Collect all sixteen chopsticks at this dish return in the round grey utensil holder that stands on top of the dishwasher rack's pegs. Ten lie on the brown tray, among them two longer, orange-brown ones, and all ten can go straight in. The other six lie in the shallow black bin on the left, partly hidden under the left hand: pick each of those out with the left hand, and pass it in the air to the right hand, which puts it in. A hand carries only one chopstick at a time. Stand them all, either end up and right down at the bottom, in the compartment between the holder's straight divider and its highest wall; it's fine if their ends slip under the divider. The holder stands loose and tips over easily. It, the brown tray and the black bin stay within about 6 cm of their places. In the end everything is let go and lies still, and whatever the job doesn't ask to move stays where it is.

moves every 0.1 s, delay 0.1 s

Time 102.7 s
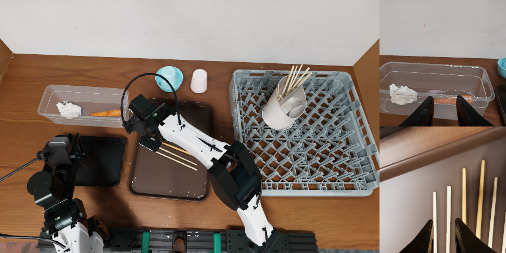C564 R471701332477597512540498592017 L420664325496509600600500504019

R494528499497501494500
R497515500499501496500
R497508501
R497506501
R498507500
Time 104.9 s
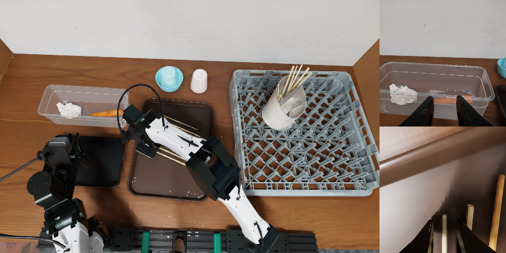C564 R469717331489599504541501591017 L420664325496509600600500504019

R501506498
R501506498
R502506498
R502506499
R501506498
R502506498
R502506498
R502506498499500499483
R502506498499500499483
R503506499
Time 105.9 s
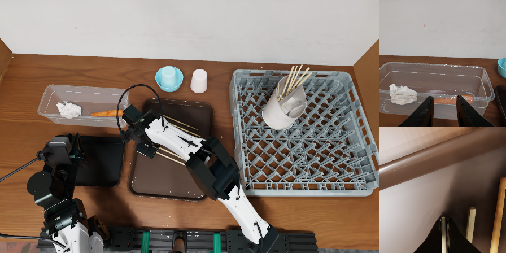C564 R469717331488599504540501592003 L420664325496509600600500504019

R504506499
R503506499
R504506499
R503500499499500500497
R501494500500500501497
R499478501503500503497
R496461503506500506497
R501437508510501511497
R504412515514502516497
R515392522518504520497
R528386528519507521497
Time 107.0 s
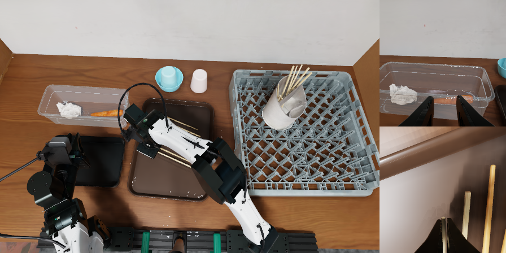C564 R471708331484598509541498591003 L420664325496509600600500504019

R541394527518508519498
R544402525517507518498
R544406520516505517497
R543406518516504518497
R542404516517504519497
